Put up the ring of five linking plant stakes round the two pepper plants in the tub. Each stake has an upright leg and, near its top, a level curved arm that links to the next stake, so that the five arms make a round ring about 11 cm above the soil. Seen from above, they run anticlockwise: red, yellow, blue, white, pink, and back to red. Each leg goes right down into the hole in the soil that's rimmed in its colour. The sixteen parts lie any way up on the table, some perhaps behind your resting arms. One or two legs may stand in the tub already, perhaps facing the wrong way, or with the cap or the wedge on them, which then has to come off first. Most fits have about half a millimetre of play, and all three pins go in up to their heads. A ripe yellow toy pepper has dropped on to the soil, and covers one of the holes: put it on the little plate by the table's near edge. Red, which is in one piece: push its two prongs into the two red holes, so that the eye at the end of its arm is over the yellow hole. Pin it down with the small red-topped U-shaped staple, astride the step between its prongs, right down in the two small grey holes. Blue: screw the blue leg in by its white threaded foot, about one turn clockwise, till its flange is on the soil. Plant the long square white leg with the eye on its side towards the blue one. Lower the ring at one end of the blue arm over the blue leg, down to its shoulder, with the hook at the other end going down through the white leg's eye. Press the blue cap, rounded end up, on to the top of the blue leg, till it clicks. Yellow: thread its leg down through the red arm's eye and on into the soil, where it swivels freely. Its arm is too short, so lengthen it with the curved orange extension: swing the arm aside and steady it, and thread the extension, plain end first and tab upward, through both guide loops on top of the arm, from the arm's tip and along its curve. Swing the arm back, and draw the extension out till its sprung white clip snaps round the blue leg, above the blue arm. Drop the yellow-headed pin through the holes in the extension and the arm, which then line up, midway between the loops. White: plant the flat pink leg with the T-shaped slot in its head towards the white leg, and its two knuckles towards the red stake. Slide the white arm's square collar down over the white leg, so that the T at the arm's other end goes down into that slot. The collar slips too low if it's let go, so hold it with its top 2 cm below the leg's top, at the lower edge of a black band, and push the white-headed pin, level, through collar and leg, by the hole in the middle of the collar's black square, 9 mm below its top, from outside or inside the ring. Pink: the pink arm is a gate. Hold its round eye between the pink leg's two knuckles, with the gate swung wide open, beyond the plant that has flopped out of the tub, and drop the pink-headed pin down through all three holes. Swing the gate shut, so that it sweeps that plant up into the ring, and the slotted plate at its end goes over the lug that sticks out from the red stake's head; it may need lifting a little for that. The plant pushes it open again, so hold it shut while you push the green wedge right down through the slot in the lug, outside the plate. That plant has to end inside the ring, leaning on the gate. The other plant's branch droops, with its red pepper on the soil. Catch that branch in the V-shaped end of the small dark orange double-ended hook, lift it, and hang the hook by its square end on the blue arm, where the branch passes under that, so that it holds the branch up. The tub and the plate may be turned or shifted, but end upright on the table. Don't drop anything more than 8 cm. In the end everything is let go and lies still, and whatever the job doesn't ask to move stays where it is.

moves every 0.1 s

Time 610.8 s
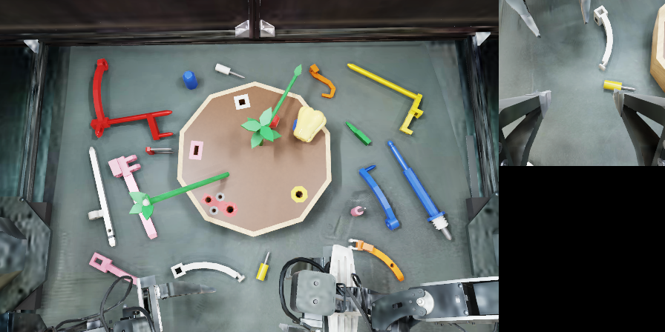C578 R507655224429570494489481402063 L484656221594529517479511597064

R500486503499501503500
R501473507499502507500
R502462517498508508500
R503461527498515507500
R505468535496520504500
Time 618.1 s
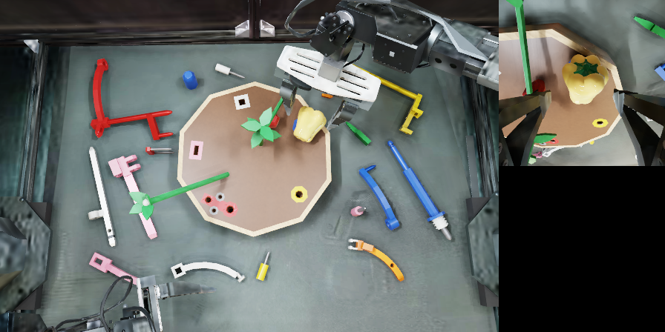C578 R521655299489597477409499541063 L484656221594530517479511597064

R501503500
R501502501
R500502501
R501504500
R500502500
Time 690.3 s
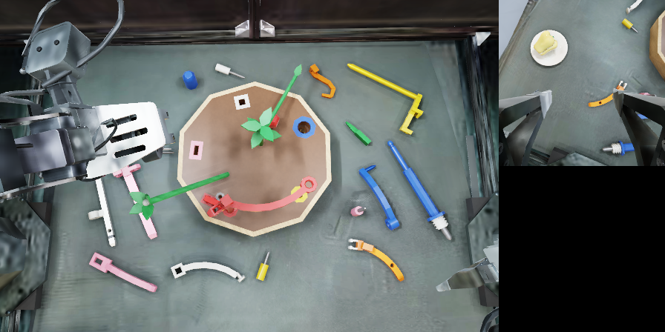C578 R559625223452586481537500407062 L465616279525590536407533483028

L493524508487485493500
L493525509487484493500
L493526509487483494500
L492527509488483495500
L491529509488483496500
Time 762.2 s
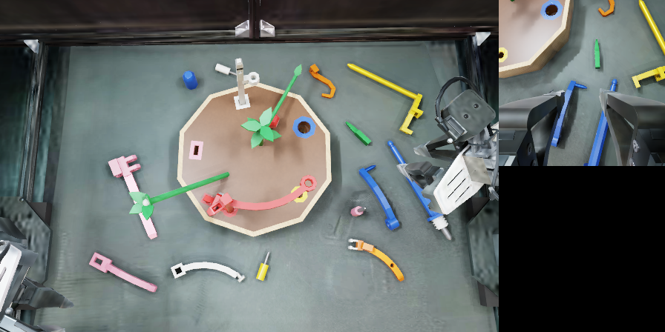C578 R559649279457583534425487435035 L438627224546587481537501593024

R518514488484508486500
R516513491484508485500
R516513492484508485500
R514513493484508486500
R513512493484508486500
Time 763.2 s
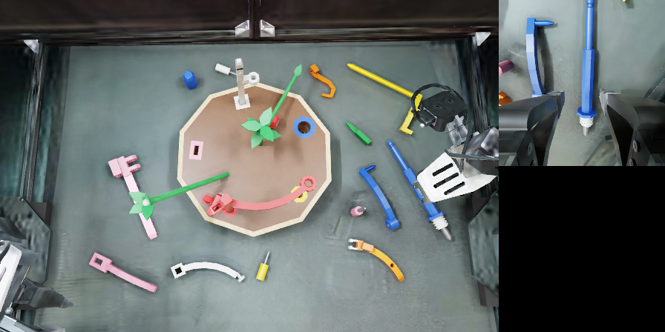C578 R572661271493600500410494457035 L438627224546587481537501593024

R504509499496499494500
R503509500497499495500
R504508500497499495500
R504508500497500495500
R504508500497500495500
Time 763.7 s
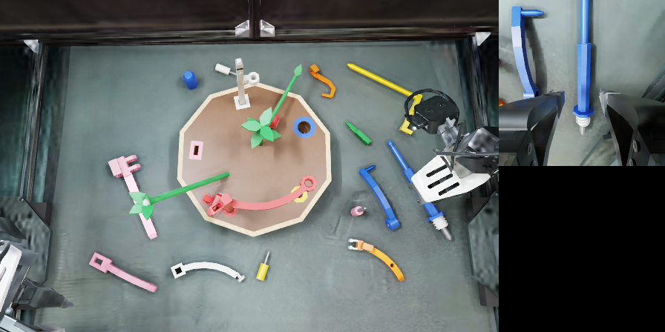C578 R573665270499600496410497457035 L438627224546587481537501593024

R502506501499499496500
R501503502
R500501502
R500501502
R500501502
R500501502
R500501502
R500501502
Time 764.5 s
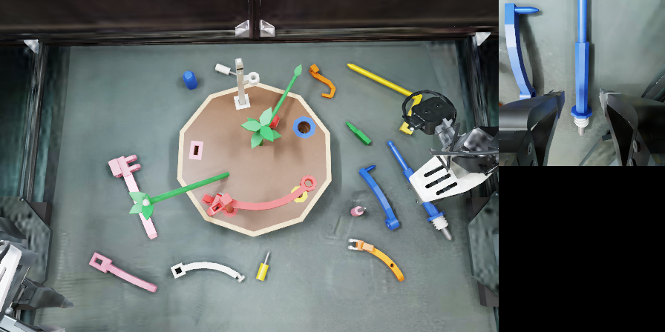C578 R574666270501600495410498457035 L438627224546587481537501593024

hold
hold
R500503501
R500507500
R500508500
R502509499
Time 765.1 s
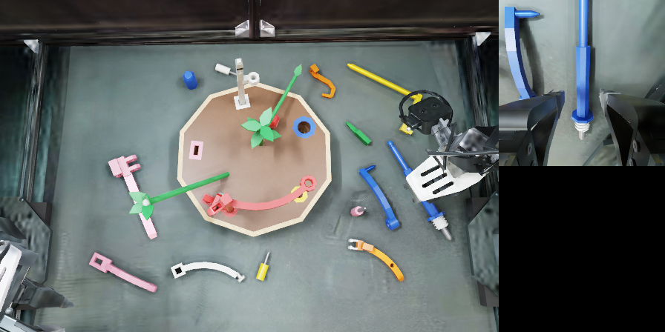C578 R573667271500600496410498457035 L438627224546587481537501593024

R503510498
R504512497
R505512496
R506513495
R506511495
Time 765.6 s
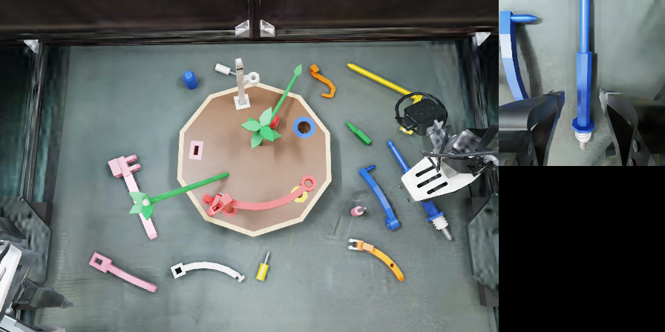C578 R573670271500600496409498457035 L438627224546587481537501593024

R506510495
R505509495
R506510495
R506510495
R506509495
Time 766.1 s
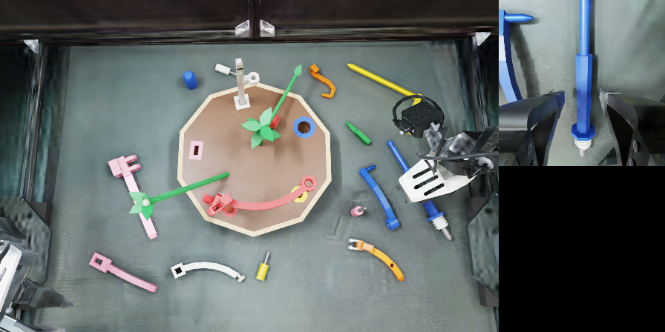C578 R573673271500600496410499457035 L438627224546587481537501593024

R506509495
R506509494
R506509495
R506508495
R506508495
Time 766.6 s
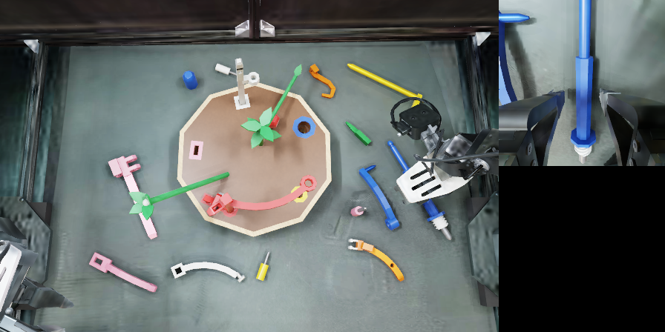C578 R573675271500600496409499457035 L438627224546587481537501593024

R506507495
R506507495
R507507494
R507507494
R506507495
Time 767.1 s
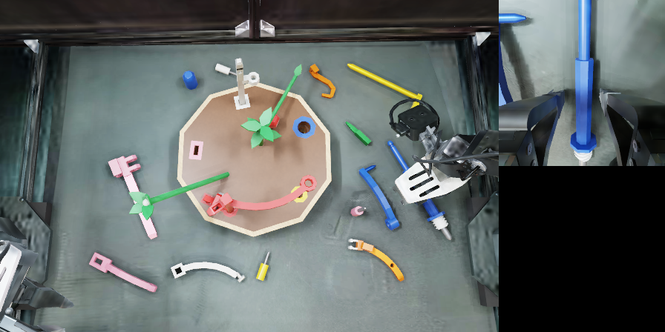C578 R573677271500600496409499458035 L438627224546587481537501593024

R506507495
R500500500500500500500
hold
R501500499
R501499499
R501498499
R501498499
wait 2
R500499500500500500464
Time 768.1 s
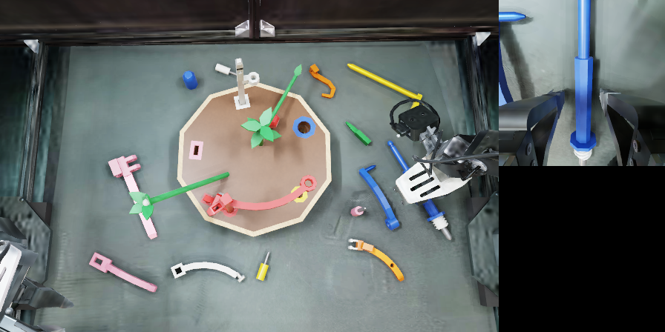C578 R573677271500600496409499458028 L438627224546587481537501593024

R500499500500500500464
R500499500500500500478
R500499500500500500485
R500499500500500500485
R500499500500500500485
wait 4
R500490500
R500481500
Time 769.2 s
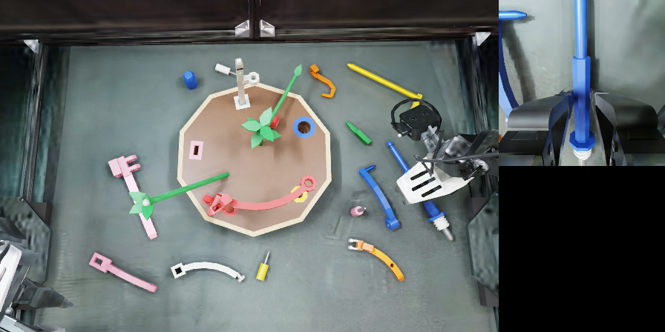C578 R573675271501600496409499458015 L438627224546587481537501593024

R500476500
R500475500
R499475502503499504490
R497476504506499508490
R492476507510498511490
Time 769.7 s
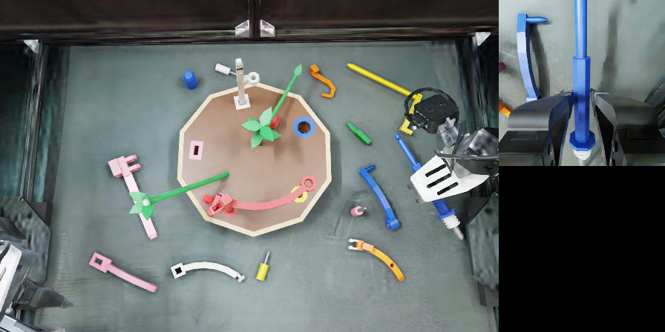C578 R572663271494600500410494457015 L438627224546587481537501593024

R490477507512496512490
R491483505514493512490
R493490504515491511490
R493494504515490511490
R493495504515490510490
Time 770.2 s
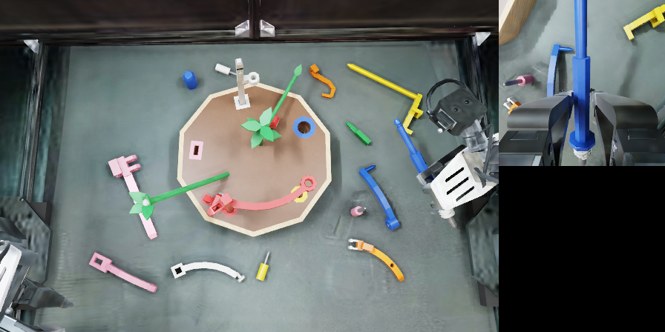C578 R567654275473594520416487446015 L438627224546587481537501593024

R492495504516489510490
R492496504516489510490
R490495505516489511490
R490495506515489511490
R488495507515489510490
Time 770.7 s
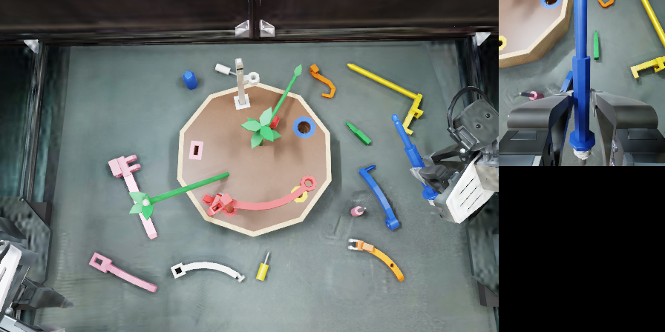C578 R562649277452580536428488431015 L438627224546587481537501593024

R487495507516489510490
R485495508516489509490
R483495508516488509490
R480493510515488509490
R478493512515488509490
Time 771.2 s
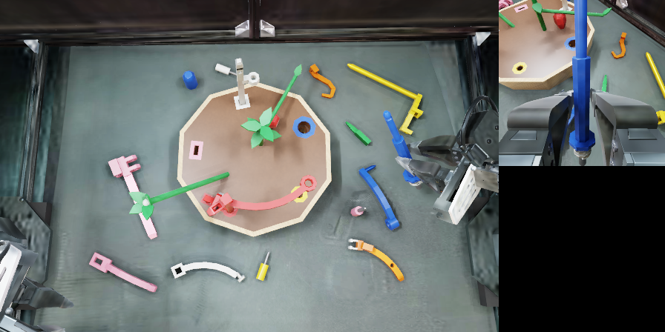C578 R553643281433559544442496418015 L438627224546587481537501593024

R476492514514488510490
R473492515513487510490
R471492515511484510490
R469491515510482509490
R467488515508481511490
